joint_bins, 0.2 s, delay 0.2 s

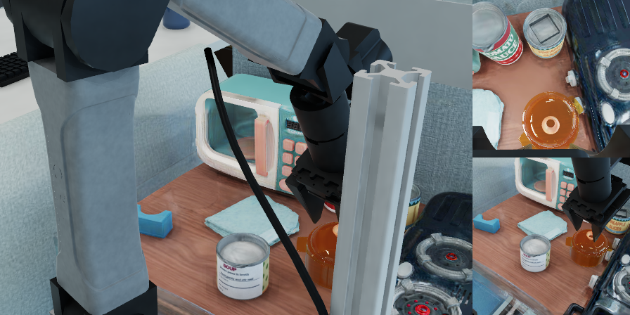R joints -11 92 58 -29 0 0, 334 -62 87, 45 -8 -89, -18 -98 -1, 46. Camera -224 -315 511, 71 51 -48, 58 -81 0

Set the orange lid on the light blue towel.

128 133 123 139 128 128 159
